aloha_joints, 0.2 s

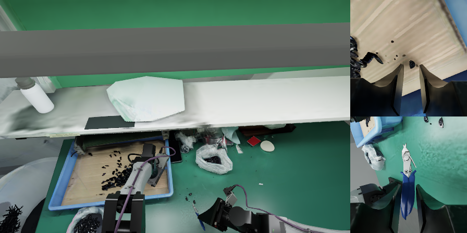R joints 68 31 13 -16 15 89, 103 -13 97, 54 64 -54, -20 -53 -82, 23. L joints -9 95 59 -41 7 28, 297 190 39, 20 -15 -97, -62 -79 0, 24. Camera -29 120 866, 67 -9 -73, -14 -99 0
[-0.161, 1.660, 1.025, -0.709, 0.119, 0.493, 0.28, 1.181, 0.543, 0.230, -0.285, 0.259, 1.551, 0.27]

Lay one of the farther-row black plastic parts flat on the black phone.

[-0.162, 1.689, 1.011, -0.683, 0.118, 0.493, 0.27, 1.181, 0.543, 0.230, -0.285, 0.259, 1.551, 0.00]
